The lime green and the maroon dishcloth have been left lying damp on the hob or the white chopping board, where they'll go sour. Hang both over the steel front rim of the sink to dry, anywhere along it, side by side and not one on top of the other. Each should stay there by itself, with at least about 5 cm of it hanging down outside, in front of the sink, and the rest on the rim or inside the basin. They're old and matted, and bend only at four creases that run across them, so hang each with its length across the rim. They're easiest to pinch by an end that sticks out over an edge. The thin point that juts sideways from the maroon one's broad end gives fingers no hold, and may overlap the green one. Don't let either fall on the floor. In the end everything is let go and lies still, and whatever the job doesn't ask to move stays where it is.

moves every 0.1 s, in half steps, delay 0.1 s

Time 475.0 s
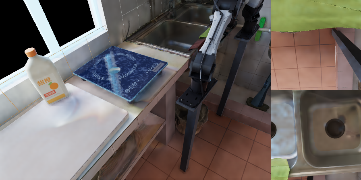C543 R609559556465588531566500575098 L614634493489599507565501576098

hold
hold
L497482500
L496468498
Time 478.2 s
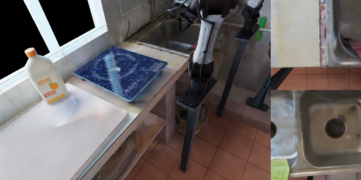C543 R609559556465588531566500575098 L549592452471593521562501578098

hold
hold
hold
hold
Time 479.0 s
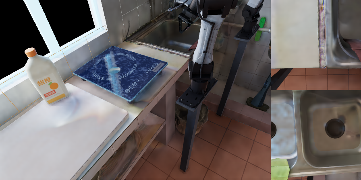C543 R609559556465588531566500575098 L549592452471593522562501578098

hold
hold
hold
hold
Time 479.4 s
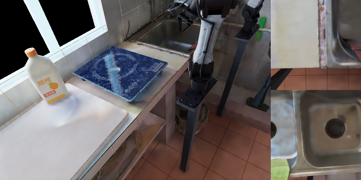C543 R609559556465588531566500575098 L549592452471593522562501578098

hold
hold
hold
hold
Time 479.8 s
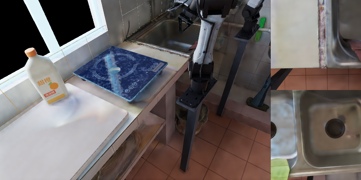C543 R609559556465588531566500575098 L549592452471593522562501578098

done
